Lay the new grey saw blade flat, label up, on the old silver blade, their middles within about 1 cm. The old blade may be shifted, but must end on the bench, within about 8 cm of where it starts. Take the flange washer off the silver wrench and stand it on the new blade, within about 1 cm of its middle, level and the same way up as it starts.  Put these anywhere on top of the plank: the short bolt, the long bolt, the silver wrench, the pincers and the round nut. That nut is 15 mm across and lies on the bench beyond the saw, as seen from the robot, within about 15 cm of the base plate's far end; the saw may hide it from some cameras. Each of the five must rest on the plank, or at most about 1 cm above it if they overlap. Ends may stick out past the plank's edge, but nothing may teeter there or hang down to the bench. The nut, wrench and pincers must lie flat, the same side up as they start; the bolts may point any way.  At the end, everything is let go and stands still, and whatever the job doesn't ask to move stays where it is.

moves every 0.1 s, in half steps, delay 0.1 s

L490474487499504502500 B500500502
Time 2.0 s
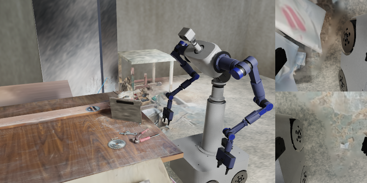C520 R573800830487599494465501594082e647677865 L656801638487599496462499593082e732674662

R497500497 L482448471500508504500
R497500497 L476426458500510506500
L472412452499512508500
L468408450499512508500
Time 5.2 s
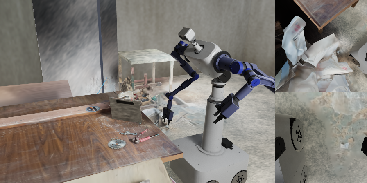C520 R573800830487599494465501594082e647677865 L601647558444581520532498595082e719619568

L475418460497508507500
L482452480498504506500
L492482494
hold
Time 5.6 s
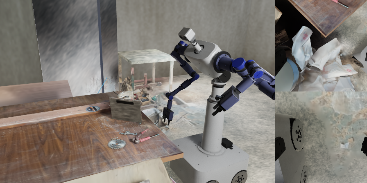C520 R573800830487599494465501594082e647677865 L597637553442579522535500594082e710621565

L503500497
L503500497
hold
B503496498
B507493496
B510489494
B513486493
B514486493
B514485492
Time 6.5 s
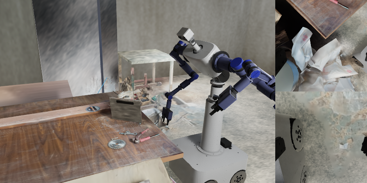C520 R570800832487599494466501594082e645677867 L592637555442579522536500593082e706621566

B514486492
B514486492
B514486492
B513485492
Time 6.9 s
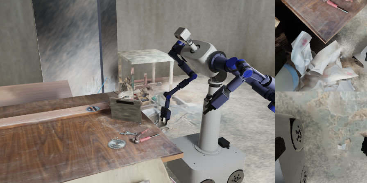C520 R567800836487599494467501594082e642677869 L585637558443579523537500593082e698621568

B513485492
B513485492
B514486492
B514486492
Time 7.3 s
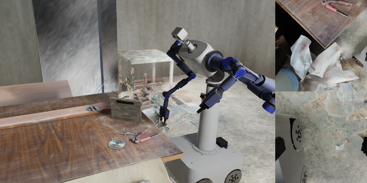C520 R563800840487599494469501595082e639677872 L577637562443579524539500592082e691621569

B514486492
B514486492
B514485492
B514485492
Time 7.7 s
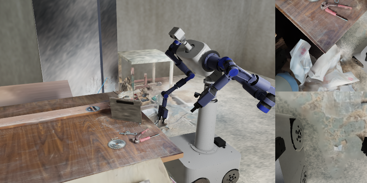C520 R560800843487599494470501595082e636677874 L570637565443579525540500592082e684621571

B514485492
B514485492
B514486492
B514486492
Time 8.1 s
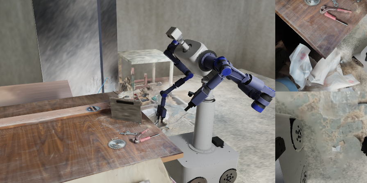C520 R557800847487599494472501596082e634677877 L562637569444579525541500591082e676621573

B514486492
B514486492
B514486492
B514486492
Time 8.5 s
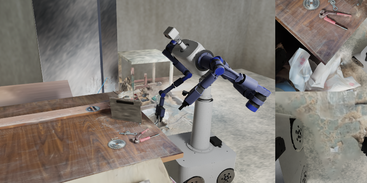C520 R554800850486599495473501596082e631677879 L555637572444579526543500590082e669621575

B514485491
B514485492
B514485492
B514486492
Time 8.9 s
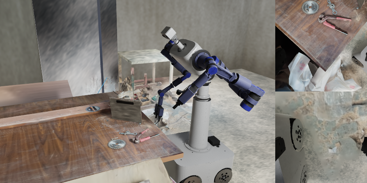C520 R551800854486599495475501597082e628677882 L547637576445579527544500590082e662621577

B514486492
B514486492
B514486492
B514485492
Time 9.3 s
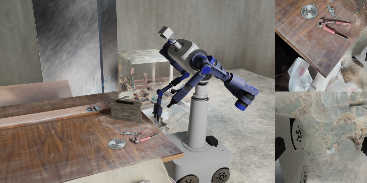C520 R548800858486599495476501597082e626677884 L540637580445579528546500589082e654621579

B514485492
B514485492
B514486492
B514486492
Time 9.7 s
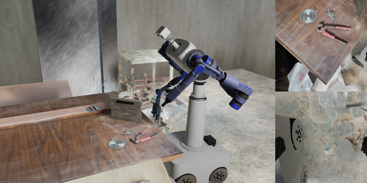C520 R545800862486599495478501597082e623677887 L533637584445579529547500588082e647621581

B514486492
B514486491
B514486491
B514486492
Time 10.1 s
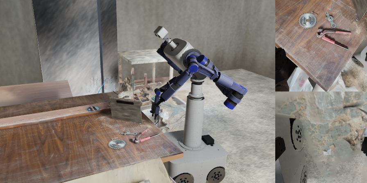C520 R542800866486599496479501598082e620677890 L526637588446579530548500588082e640621583

B514486492
B514486492
B514486492
B514485492
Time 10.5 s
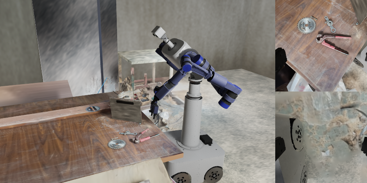C520 R539800870486599496481501598082e618677892 L519637592446579530550500587082e633621586

B514485492
B514485492
B514486492
B514486492
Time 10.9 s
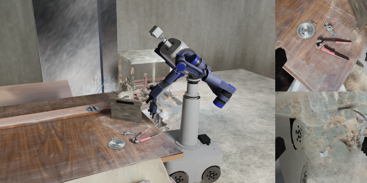C520 R536800874486599496482501598082e616677895 L512637597447579531551500586082e625621588

B514486492
B514486492
B514486492
B514486492
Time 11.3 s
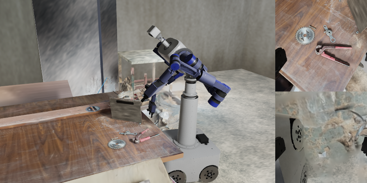C520 R533800878486599496484501599082e613677898 L505637601447579532552500585082e618621591

B514486492
B514486492
B514486492
B514486492
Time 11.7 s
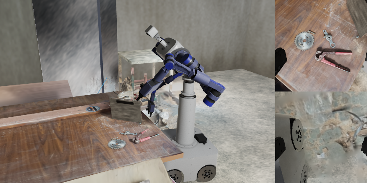C520 R531800882486599496485501599082e611677901 L498637606448579533554500584082e611621594

B514486492
B514485492
B514485492
B514485492
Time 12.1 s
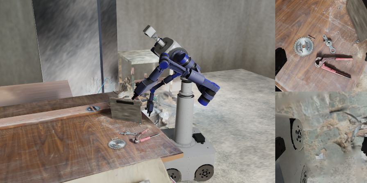C520 R528800886486599497487501599082e608677903 L491637610448579534555500584082e604621597

B514486492
B514486492
B514486492
B514486491
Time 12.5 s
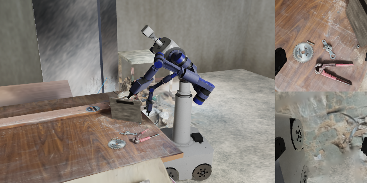C520 R526800890486599497488501599082e606677906 L484637615449579534556500583082e597621600

B514486492
B514486492
B514486492
B514486492
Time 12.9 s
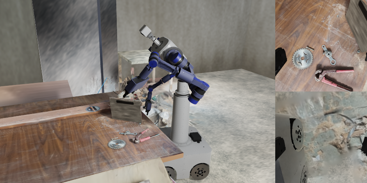C520 R523800894486599497490501599082e604677909 L478637620449579535557500582082e590621603

B514486492
B514486492
B514486492
B514486492
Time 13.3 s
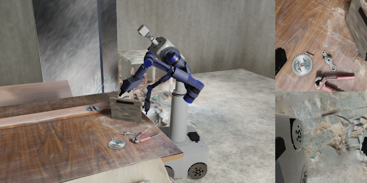C520 R521800898486599497491501600082e602677912 L471637625450579536559500581082e584621606

B511489494
B508493496
B504496497
hold
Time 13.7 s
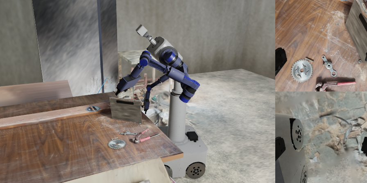C520 R519800901486599497492501600082e600677914 L467637628450579536559500580082e579621608

hold
hold
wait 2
L494518495498502496500e490506501
L482566484493504489500e470520501
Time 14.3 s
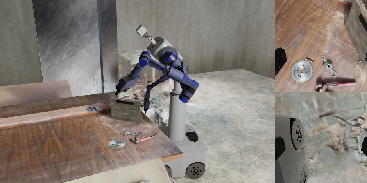C520 R519800901486599497492501600082e600677914 L466638627451580536560500580082e576622609

L467626470484508482500e447534504
L461674468477516473500e425542508
L463696470469522466500e406544514
L471696475464526464500e397544521
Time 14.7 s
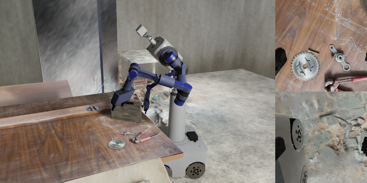C520 R519800901486599497492501600082e600677914 L459673620471592525568501573082e564628610

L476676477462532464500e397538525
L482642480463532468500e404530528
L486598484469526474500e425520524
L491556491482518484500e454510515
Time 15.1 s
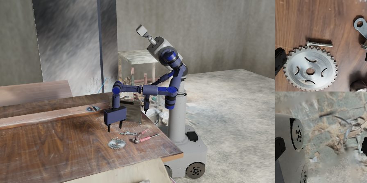C520 R519800901486599497492501600082e601677914 L456704616498600503583500556082e546635614

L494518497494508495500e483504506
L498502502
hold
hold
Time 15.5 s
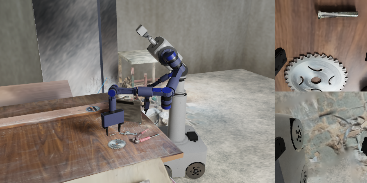C520 R520800902486599498493501600082e601677914 L454706616500600501585500553082e541636616

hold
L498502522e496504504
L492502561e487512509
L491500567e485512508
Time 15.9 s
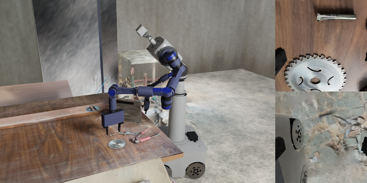C520 R520800902486599497493501600082e601677914 L454706621499600500585501553082e541636617

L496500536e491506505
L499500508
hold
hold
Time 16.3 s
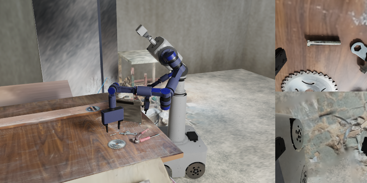C520 R520800902486599497493501600082e601677914 L453706626499600501585500552082e540638618

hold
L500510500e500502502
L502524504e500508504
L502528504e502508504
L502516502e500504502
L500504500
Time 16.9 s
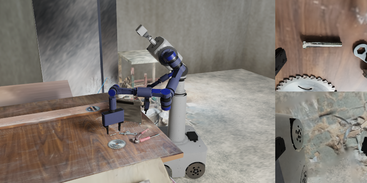C520 R520800902486599497493501600082e601677914 L454710626500600500585500553082e540639618

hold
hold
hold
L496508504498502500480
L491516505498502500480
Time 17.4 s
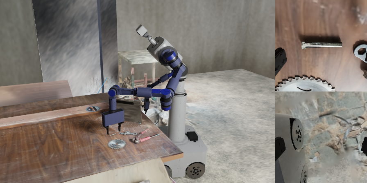C520 R520800902486599497493501600082e601677914 L453710626500600500585500552072e540639618

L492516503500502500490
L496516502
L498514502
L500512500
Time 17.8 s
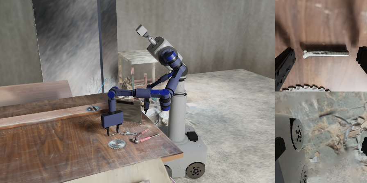C520 R520800902486599497493501600082e601677914 L452714627500600500585500552063e539640619

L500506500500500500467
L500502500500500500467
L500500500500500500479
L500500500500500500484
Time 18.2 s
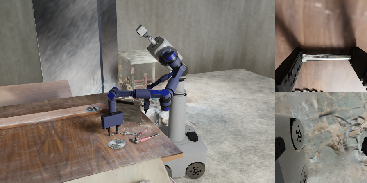C520 R520800902486599497493501600082e601677914 L452714627500600500586500552047e538640619

L500500500500500500484
L500500500500500500484
L500492500
L500482500
L488456497
L479430492
L454416483
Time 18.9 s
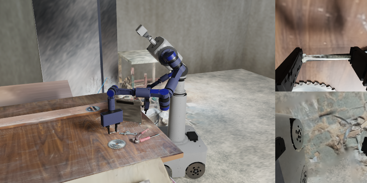C520 R520800902486599497493501600082e601677914 L450706626500600499586500552047e535638619

L436412475
L428410476
L428410476
L455446487
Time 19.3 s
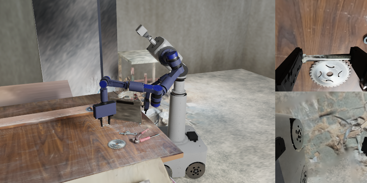C520 R519800901486599497492501600082e601677914 L437689620500600500585500552047e525633622

L486482498
hold
hold
hold
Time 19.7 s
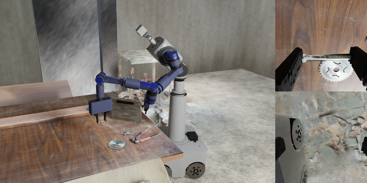C520 R520800902486599497493501600082e601677914 L434686620499600499586501552047e518630625

L488504523e487500509
L453516584504504500490e457500528
L418526668506510501490e420496556
L399530742506512501490e392490585
L402530799506514501490e375482613
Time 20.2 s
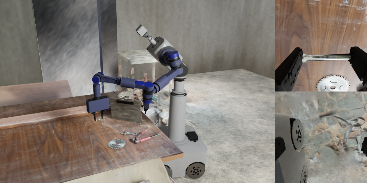C520 R519800901486599497492501600082e600677914 L422692650501600503587498549047e506629635

L427528828506516501490e374472635
L463526832502516500490e385462650
L497524812498514500490e402454658
L526522771494510499490e425454655
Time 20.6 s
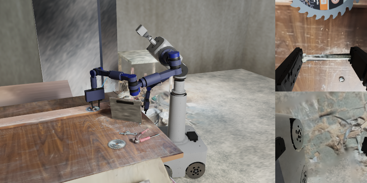C520 R519800901486599497492501600082e601677914 L412698719501600505591497541047e483623663

L541522716492506501490e449458635
L540520655494506501490e469466605
L527512587496504502490e485478563
L511504529e496490522
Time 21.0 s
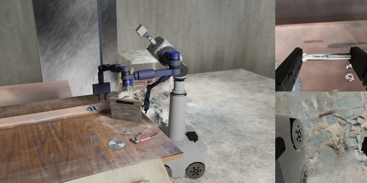C520 R520800902486599498493501600082e601677914 L420702755501600500593499537047e473616686

hold
hold
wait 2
L498510498
L498522498
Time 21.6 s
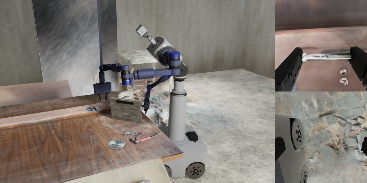C520 R520800902486599498493501600082e601677914 L420702755500600500593500537047e473616688

L498526498
L500526498
L500518498
L500512498
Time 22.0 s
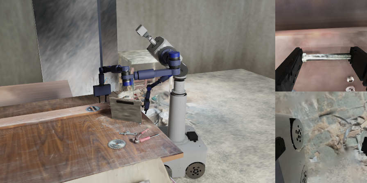C520 R520800902486599498493501600082e601677914 L419707754500600500593500538047e473618688

L500506500500500500514
L502502500500500500512
L500502500500500500506
L500502498
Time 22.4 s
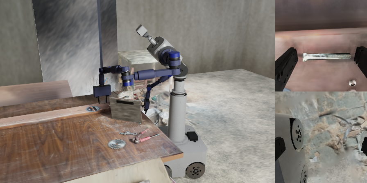C520 R520800902486599498493501600082e601677914 L419708754500600500593500538058e473618688

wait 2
L500488500
L500478500
L502452498
L500426498
L498450498
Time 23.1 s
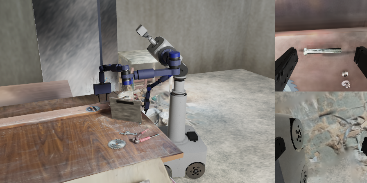C520 R520800902486599498493501600082e601677914 L419699755500600500593500537058e473615688

L498486498
hold
hold
L493504493502496502500e501500490
L474510477507486513500e506498464
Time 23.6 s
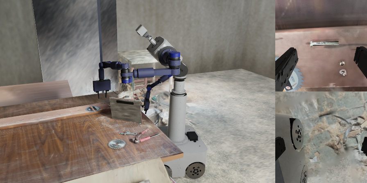C520 R520800902486599498493501600082e601677914 L418696754499600500592501538058e473612684

L452514455512474523500e513494433
L440514438519464528500e521492410
L444512434527460531500e531490393
L458508435531462527500e542490388
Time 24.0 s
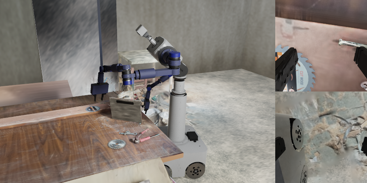C520 R520800902486599498493501600082e601677914 L408700744478597512579510561058e477611670

L478502443536468522500e547490394
L494494457537474516500e548490406
L507492471529480511500e542494428
L508494483517488506500e527498457
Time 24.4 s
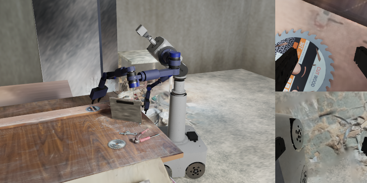C520 R520800902486599497493501600082e601677914 L406699735462588529563502578058e485609652

L505498492508496503500e512500483
hold
hold
hold
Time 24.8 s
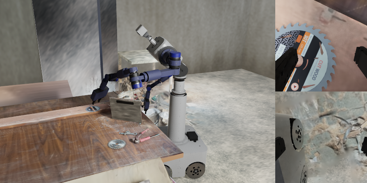C520 R519800901486599497492501600082e600677914 L406699734461587531561500579058e488609647

hold
L496508496500494498500e498502504
L493518487500482498500e498510504
L495520487500482500500e500512502
L499510494498492502500e500508502
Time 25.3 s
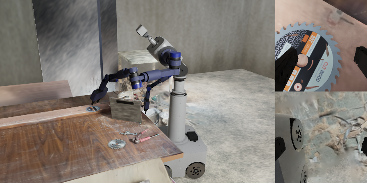C520 R519800901486599497492501600082e600677914 L405701731458586528553499585058e488610647

hold
hold
hold
hold
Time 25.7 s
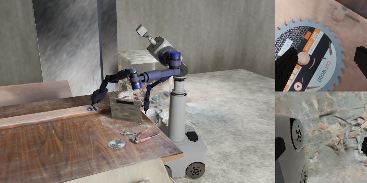C520 R519800901486599497492501600082e600677914 L405701731457586526553500585058e488611648

L500512502
L500522504502500498500
L502524502
L502524502
L502518502
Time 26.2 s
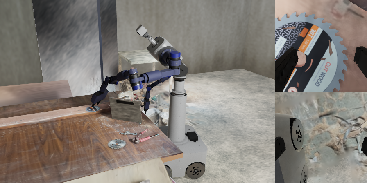C520 R519800901486599497492501600082e600677914 L405706731458587527552499585058e488613648

L500512500
L500508500
L500506500
L500504500500500500462
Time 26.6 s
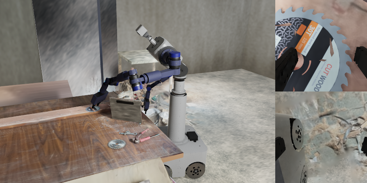C520 R519800901486599497492501600082e600677914 L405707731458587527552499585058e488614649

L500502500500500500462
L500500500500500500474
L502502500500500500478
L502502500500500500478
